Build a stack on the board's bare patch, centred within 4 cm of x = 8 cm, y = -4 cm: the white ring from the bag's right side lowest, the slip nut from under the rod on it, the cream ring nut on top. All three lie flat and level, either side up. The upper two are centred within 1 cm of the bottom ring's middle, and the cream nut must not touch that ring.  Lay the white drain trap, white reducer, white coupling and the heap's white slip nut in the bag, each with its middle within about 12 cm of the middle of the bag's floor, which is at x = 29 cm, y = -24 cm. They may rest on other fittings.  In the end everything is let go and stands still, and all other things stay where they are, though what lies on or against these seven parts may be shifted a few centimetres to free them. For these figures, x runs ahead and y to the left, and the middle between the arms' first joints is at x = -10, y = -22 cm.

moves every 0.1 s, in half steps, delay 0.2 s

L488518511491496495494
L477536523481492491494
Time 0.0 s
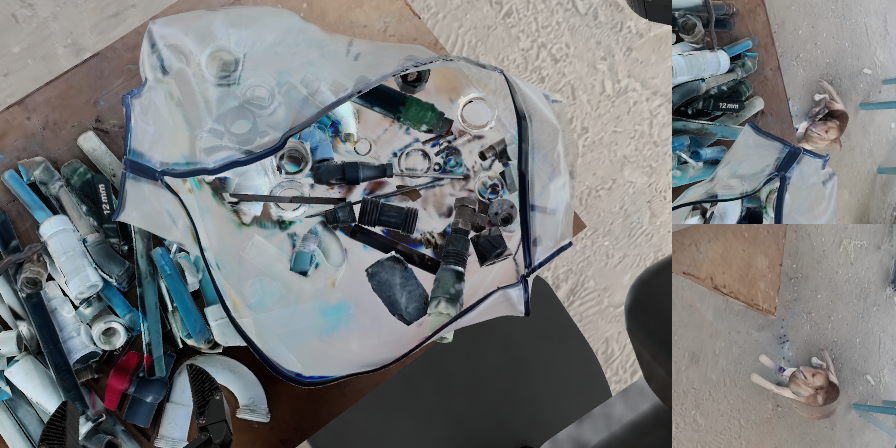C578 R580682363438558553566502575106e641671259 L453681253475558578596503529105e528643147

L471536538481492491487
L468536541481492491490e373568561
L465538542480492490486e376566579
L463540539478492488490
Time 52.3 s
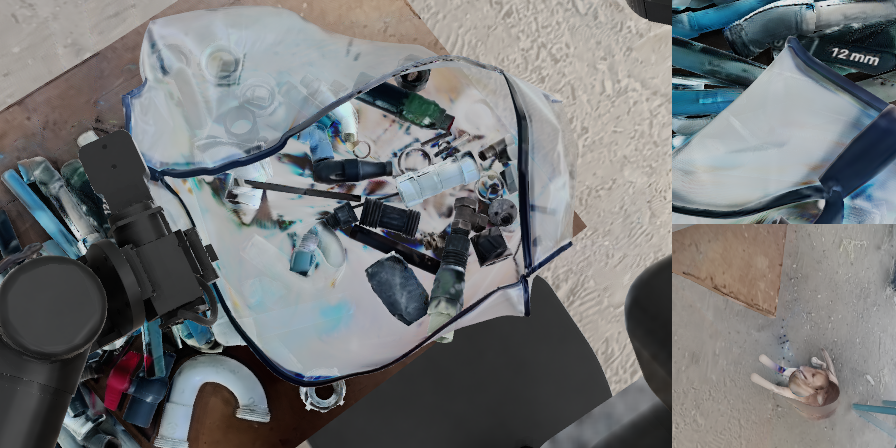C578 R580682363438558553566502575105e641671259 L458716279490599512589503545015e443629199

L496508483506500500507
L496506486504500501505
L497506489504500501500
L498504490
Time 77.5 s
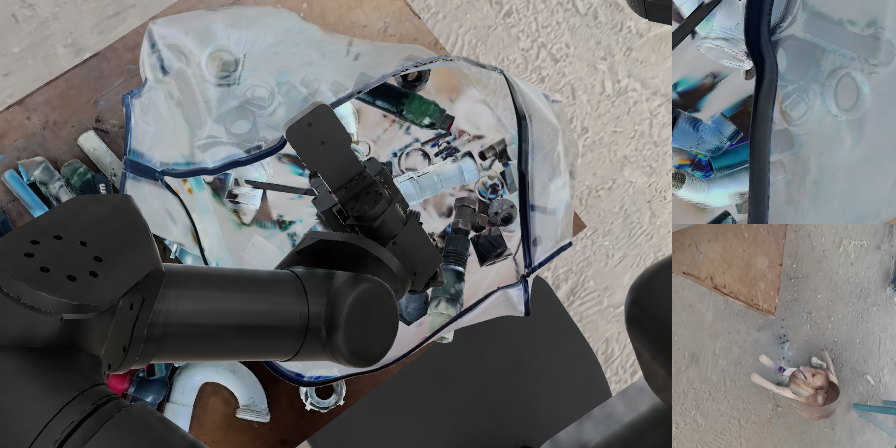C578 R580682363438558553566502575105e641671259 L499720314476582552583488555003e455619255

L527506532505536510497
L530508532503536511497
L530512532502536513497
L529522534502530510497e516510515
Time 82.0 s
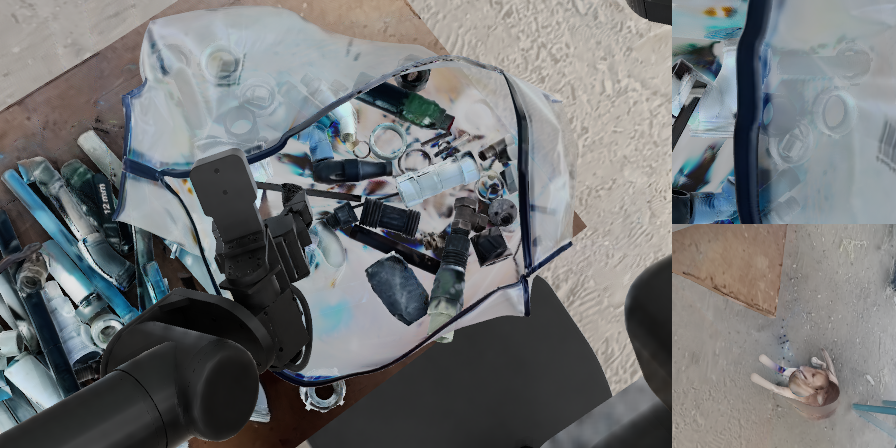C578 R580682363438558553566502575105e641671259 L478716301490581558594489531052e439612214

L444494461500490494500
L445496459500490494500
L442500456498490496500
L441500455498488496500
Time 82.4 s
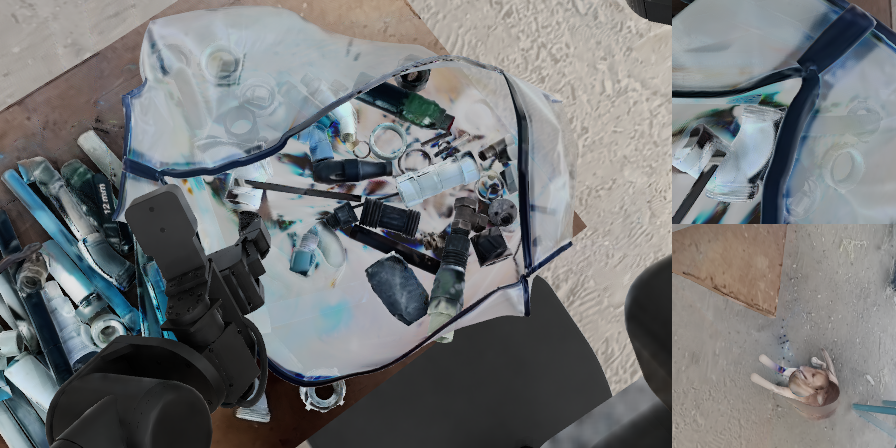C578 R580682363438558553566502575105e641671259 L467715292490582557591485538054e440611197

L442500456500488494500
L442500456500490494496
L441500455498490496500
L441500458498490496495
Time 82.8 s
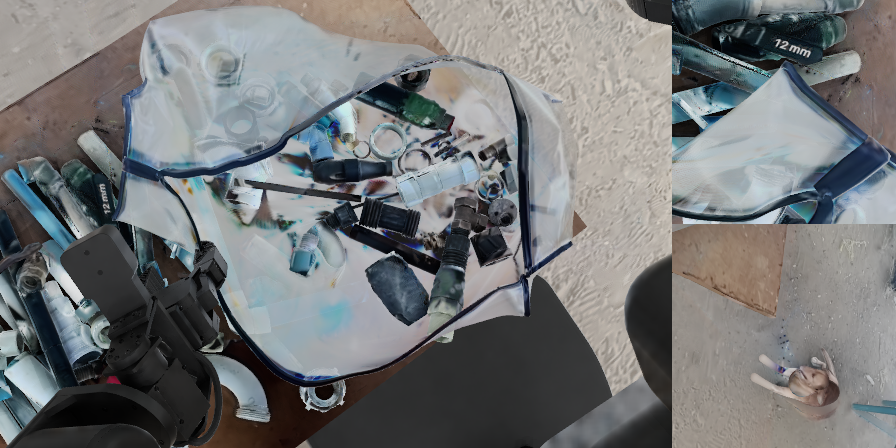C578 R580682363438558553566502575105e641671259 L456716282489583555588482545054e444610183

L441498461498490496500
L440498459498488496500
L440498459500488494500
L441500458500488494500
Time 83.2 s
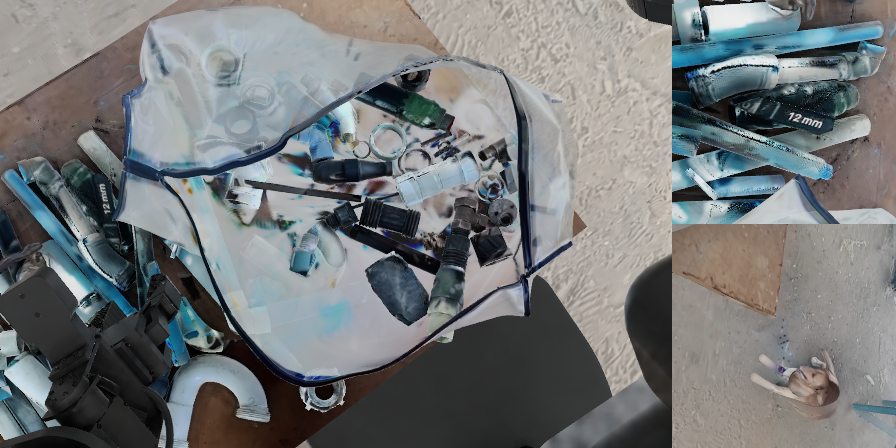C578 R580682363438558553566502575105e641671259 L444716273488584553584480551050e449611172

L441498458498488496500e513488479
L442498456498490496500e509484484
L444504452497490495500
L443506449498488493495
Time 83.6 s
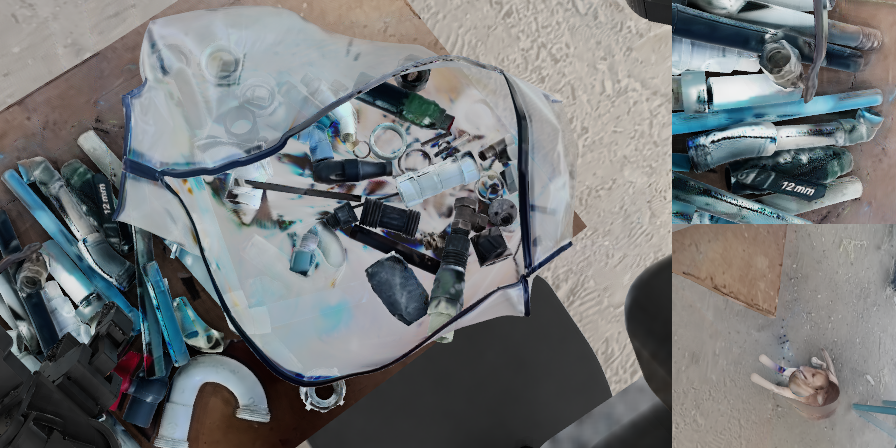C578 R580682363438558553566502575105e641671259 L432716265487585552579477557049e453611166

L445502456500490494495
L466500472497494497500
L470498479499494499500
L470498479500494497500
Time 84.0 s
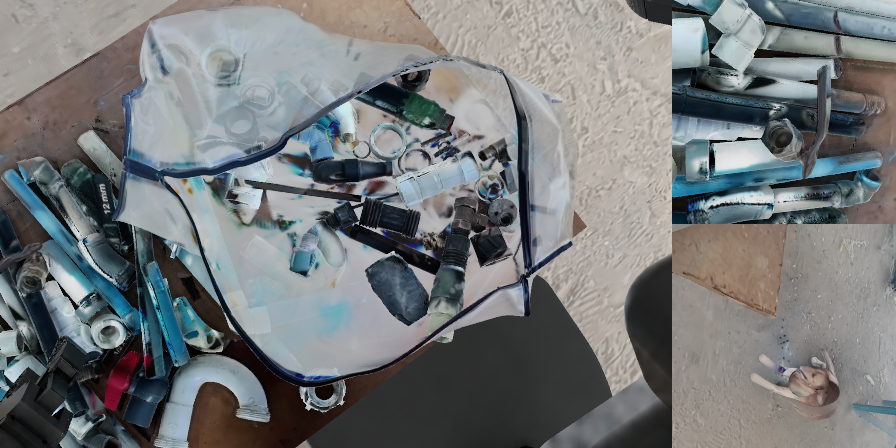C578 R580682363438558553566502575105e641671259 L422717255487586550574475563046e455610163

L469500475498494496500
L478498483
L481498488501496499500
L484500488
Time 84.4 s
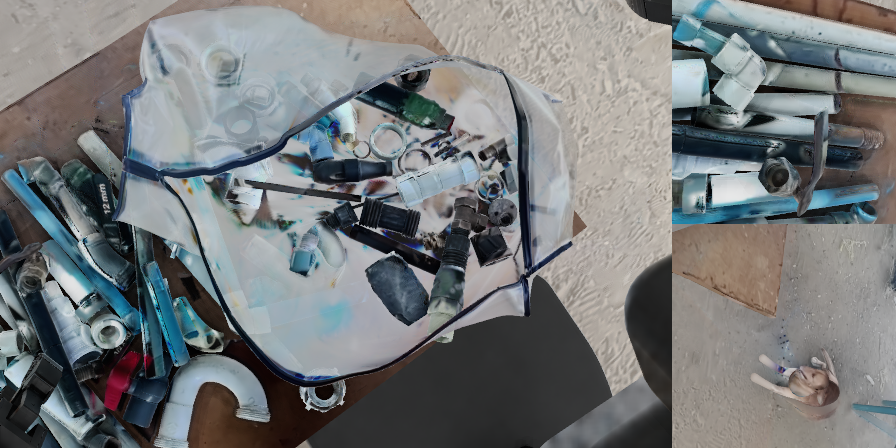C578 R580682363438558553566502575105e641671259 L416717251487587548571474565045e455610162

L485500489500496497500
L490500491
L491498495
L493498496
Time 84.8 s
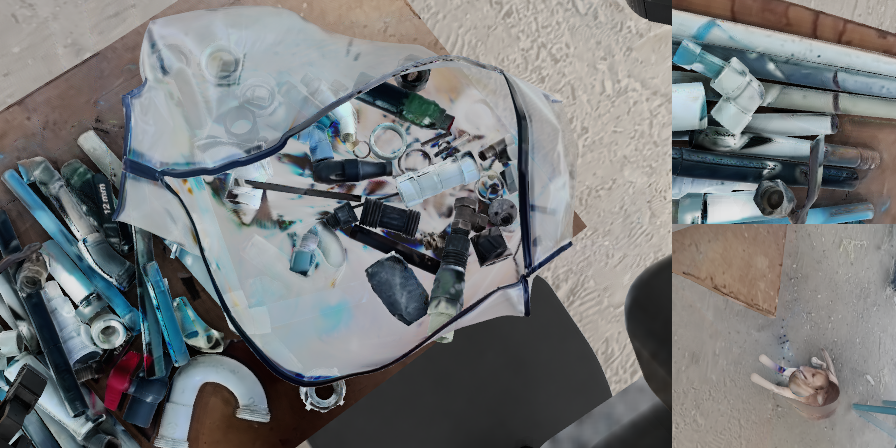C578 R580682363438558553566502575105e641671259 L413717248487587548569473567045e455610162

L491498495
L493498496500498500500
L493500496e496492504
Le496492504
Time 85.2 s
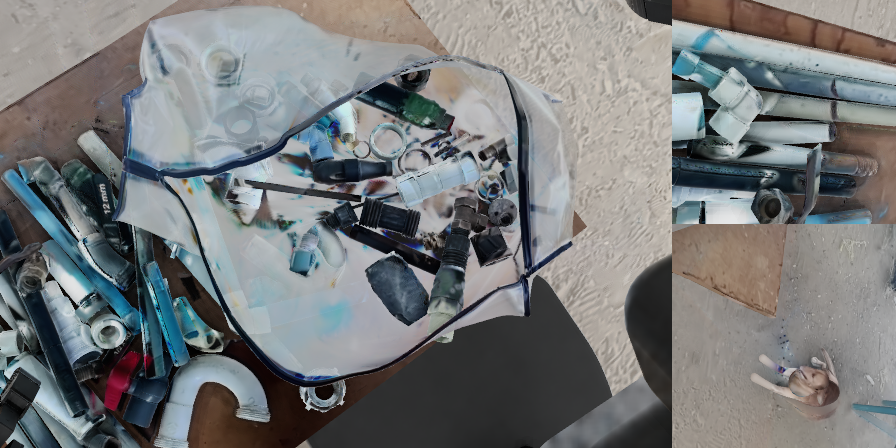C578 R580682363438558553566502575105e641671259 L411717247487587548569473567045e455610162

hold
hold
hold
hold
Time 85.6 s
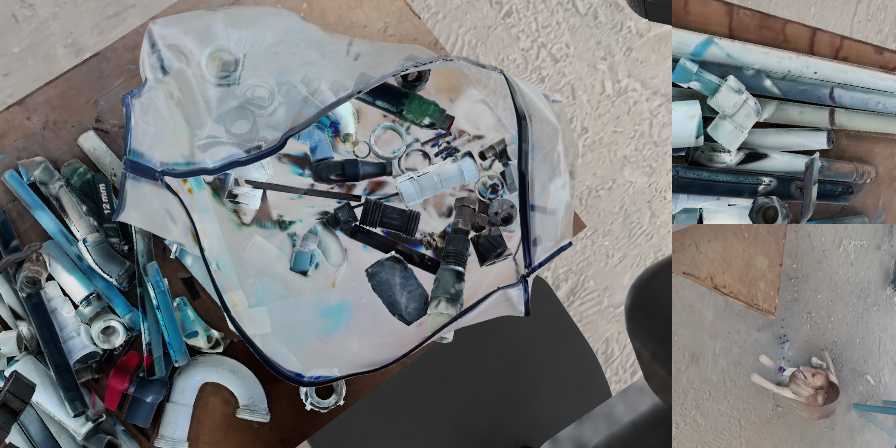C578 R580682363438558553566502575105e641671259 L410717247487587548568473568045e454609163

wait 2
L495516512499496499500
L490534523499492499500
L493542523500494500500
L494542516500494500500
L495536512
